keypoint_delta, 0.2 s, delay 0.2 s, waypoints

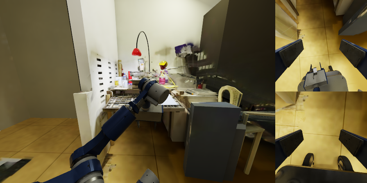R -36 662 323, -9 90 42, 100 7 6, 86. L 48 317 482, 8 87 49, 99 0 -16, 86. Base. Head 0 13. Camera 244, 0 23 97, 100 1 0

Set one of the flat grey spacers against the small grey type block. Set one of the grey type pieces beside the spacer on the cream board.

R479459479521496528522482515 L500500500500500499500500500 B500500500
